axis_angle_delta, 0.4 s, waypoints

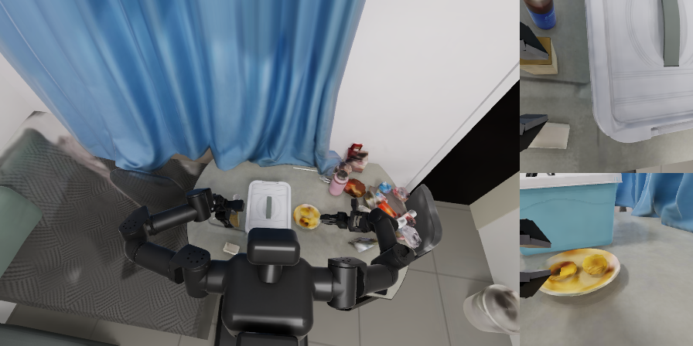R 414 -286 86, 22 85 -48, -15 -46 -88, 25. L 347 183 160, -2 -37 -93, -100 8 -1, 61. Camera -187 23 1410, 55 3 -84, 6 -100 1

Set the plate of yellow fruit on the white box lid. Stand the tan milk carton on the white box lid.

right position: -0.3 -3.8 -2.8; rotation: -0.86 0.11 -0.50 7.6; gripper: 2.5
left position: 4.6 0.9 0.9; rotation: -0.80 0.13 0.58 6.1; gripper: 6.2
